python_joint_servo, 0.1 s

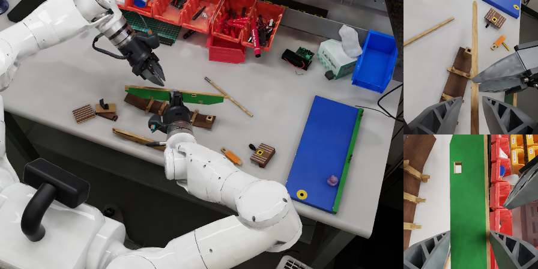R joints 25 -50 -45 -121 29 28 -22, 525 35 120, 74 58 -34, 32 13 94, 38. L joints -22 -55 29 -57 -75 38 -73, 531 87 157, -2 -67 -74, -87 -35 34, 20. Camera -101 -397 1181, 45 24 -86, 48 -88 0
right.servo_j([0.440, -0.866, -0.787, -2.119, 0.499, 0.480, -0.379])
right.gripper.move(0.038)
left.servo_j([-0.381, -0.962, 0.499, -0.990, -1.309, 0.656, -1.281])
left.gripper.move(0.020)

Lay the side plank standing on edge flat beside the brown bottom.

right.gripper.move(0.000)
left.servo_j([-0.372, -0.962, 0.491, -1.025, -1.330, 0.664, -1.233])
left.gripper.move(0.019)
